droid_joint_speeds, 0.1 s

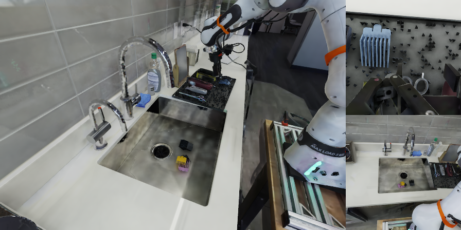R joints -42 42 -4 -87 -11 113 -40, 412 -486 244, -35 3 -94, 1 100 3, 62. Camera 337 568 688, 26 -75 -60, -93 -37 5

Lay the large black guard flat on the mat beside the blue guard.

[0.07, -0.19, 0.04, -0.28, 0.00, 0.12, 0.08, 0.30]
